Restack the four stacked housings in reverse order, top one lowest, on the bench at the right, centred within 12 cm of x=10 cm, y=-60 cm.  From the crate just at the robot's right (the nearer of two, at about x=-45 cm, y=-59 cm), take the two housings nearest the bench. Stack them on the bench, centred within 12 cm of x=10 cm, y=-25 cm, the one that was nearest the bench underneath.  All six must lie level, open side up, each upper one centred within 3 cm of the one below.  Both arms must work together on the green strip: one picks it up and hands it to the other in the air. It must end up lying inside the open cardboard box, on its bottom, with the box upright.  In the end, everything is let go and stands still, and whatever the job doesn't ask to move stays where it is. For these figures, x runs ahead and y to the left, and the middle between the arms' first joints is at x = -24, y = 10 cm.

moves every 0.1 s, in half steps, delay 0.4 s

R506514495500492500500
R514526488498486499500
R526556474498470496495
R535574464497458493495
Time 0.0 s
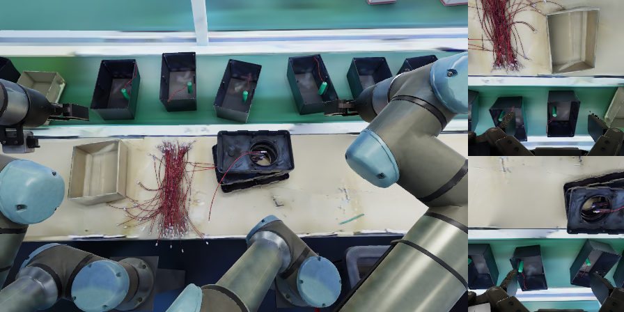C565 R568630341497588548400499497087 L398633338497589545400499497088

R546600452496444492490
R551610448496438492495
R556618444496434492490
R556618444496434492494
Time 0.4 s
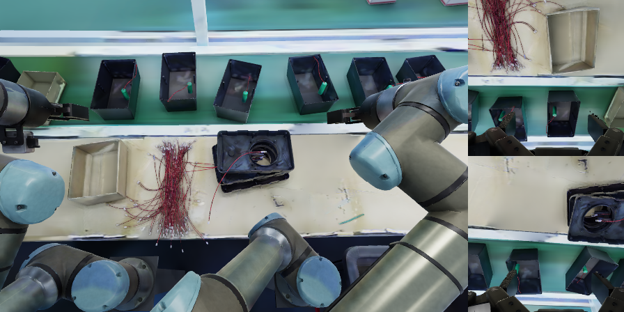C565 R571635339494588547401499489087 L398633338497589545400499497088

R556618444495434494490
R555620443493434493495
R557620443495434494491
R557618443496434492495
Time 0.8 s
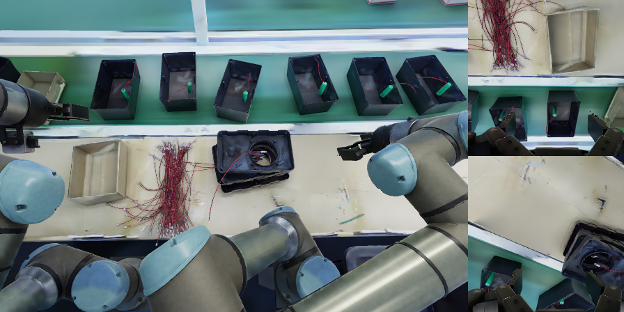C565 R581656329481590539414504449075 L398633338497589545400499497088

R557618443496434492490
R557618443494434491494
R557620443494436491490
R557618443496436492495
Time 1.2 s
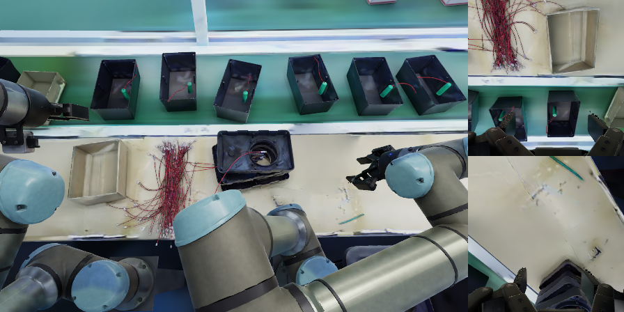C565 R590675320473592527439505421068 L398633338497589545400499497088

R557618443496436492491
R557618443496434492495
R551608448495440494492
R545596453496446495500
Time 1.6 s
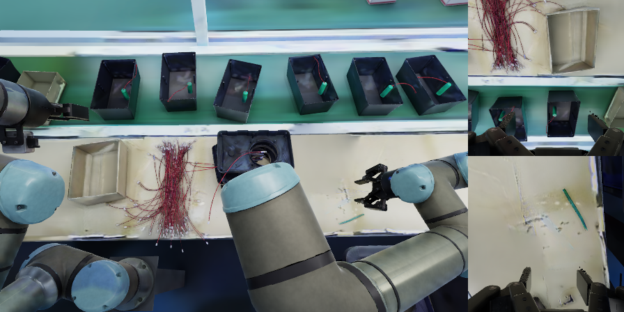C565 R601696309470595512476504403058 L398633338497589545400499497088

R533566467498464496495
R523546477498476496500
R510520490498490499500
R503510495
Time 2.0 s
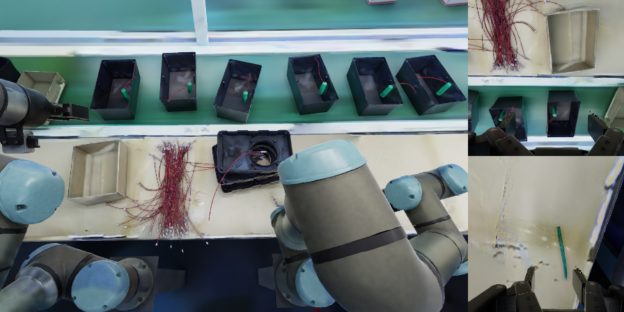C565 R612720298473596496521502402047 L398633338497589545400499497088

hold
hold
hold
R502502501
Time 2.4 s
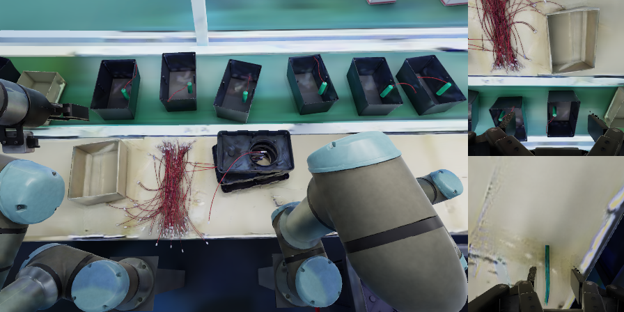C565 R616727295476597491535500406044 L398633338497589545400499497088

R503502502
R505502503
R504502505
R502502504
R502502504500500500490
R505502503500500500490
R504502505500500500490
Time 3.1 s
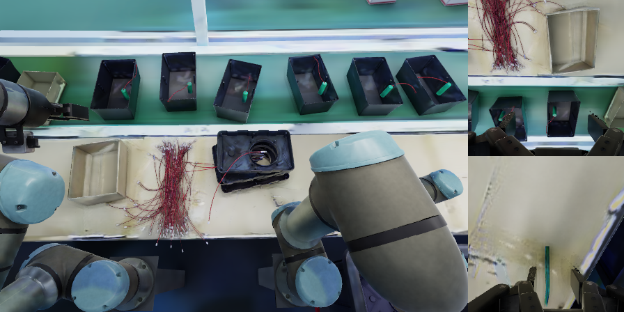C565 R616728295476597491535500406044 L398633338497589545400499497088

R504502505
hold
R503502502500498500489
R503502502500498500489
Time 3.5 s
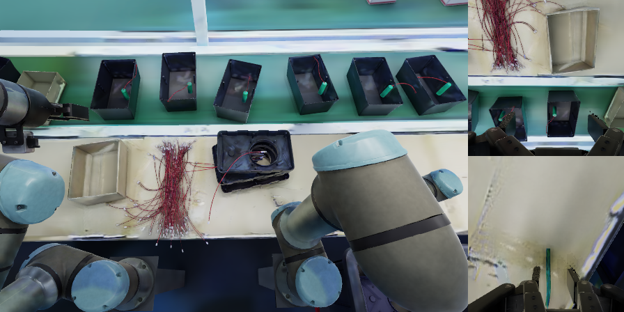C565 R616728295475597491535500406035 L398633338497589545400499497088

R505502503500500500489
R505502503
R502500504
R502502504501498498488
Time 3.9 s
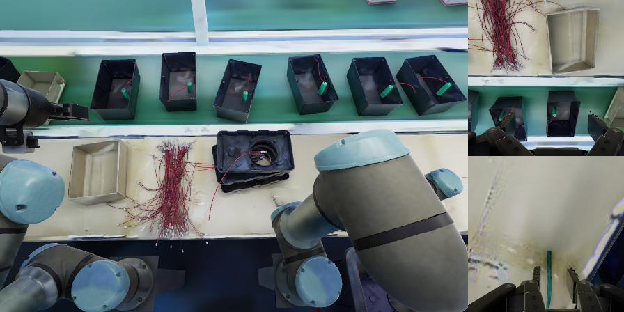C565 R617728296475596491535500406029 L398633338497589545400499497088

R502502504501498498488
R502504504500500500489
R499504502
hold
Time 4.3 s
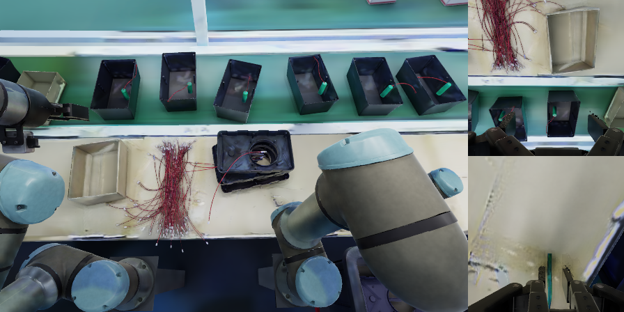C565 R618729296475596491535500406023 L398633338497589545400499497088

hold
hold
R500502500
hold
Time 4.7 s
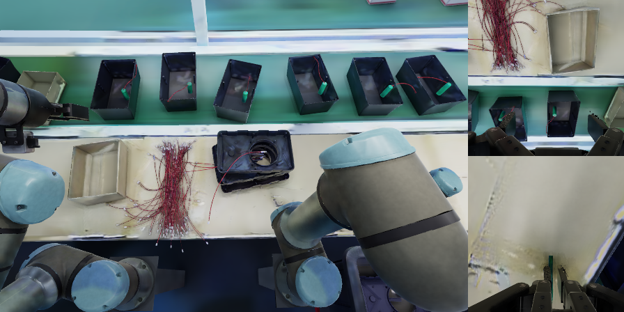C565 R618729297476597491535500406011 L398633338497589545400499497088

hold
hold
R500502500
hold
hold
R500502500
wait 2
R500502500
hold
R500502500
R500502500
hold
R500502500
hold
R500502500
hold
R500502500
R500502500
hold
R500502500
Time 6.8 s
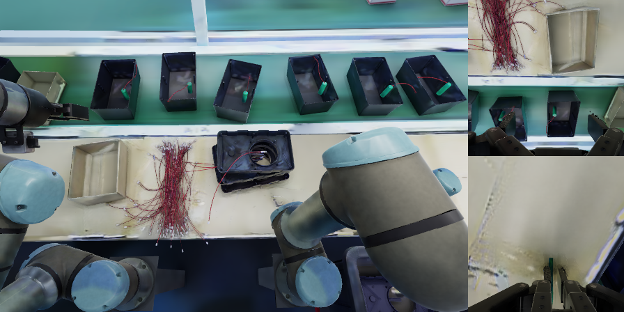C565 R618731297475597491535500406011 L398633338497589545400499497088

hold
R500502500
hold
R500502500
hold
R500502500
hold
R500502500
R500502500
hold
R500502500
hold
R500502500
R500502500
hold
R500502500
hold
R500502500
hold
R500502500
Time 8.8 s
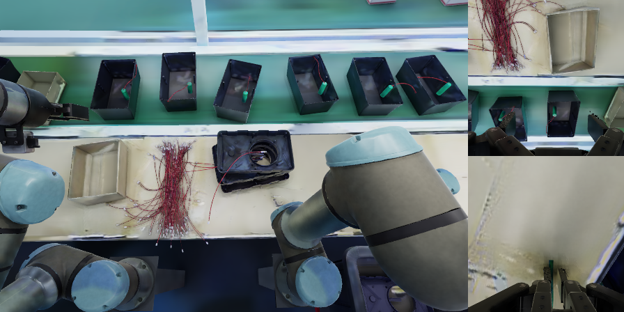C565 R618732297475597491535500406011 L398633338497589545400499497088

hold
R500502500
R500502500
hold
hold
hold
R500498500
R500496500
R498494499
R500494500
R502496501
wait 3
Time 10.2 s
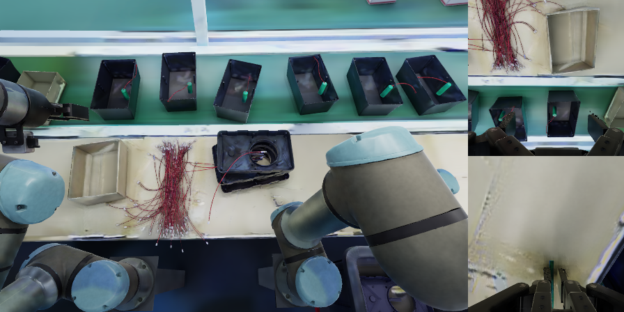C565 R618732297475596491535500406011 L398633338497589545400499497088

R502500501
hold
hold
hold
hold
hold
hold
R500502500
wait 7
R500502500
R500504500
hold
hold
hold
hold
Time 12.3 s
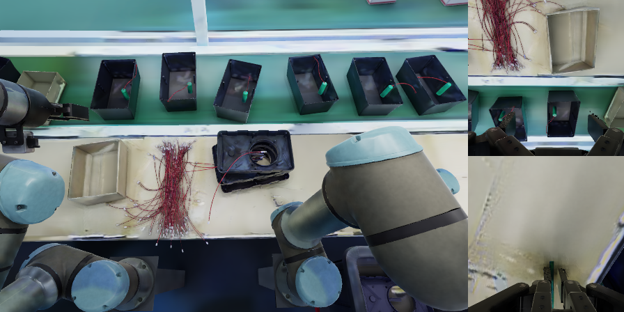C565 R618732297476597491535500406011 L398633338497589545400499497088

hold
hold
hold
R500502500
hold
hold
R500500500
R500500500
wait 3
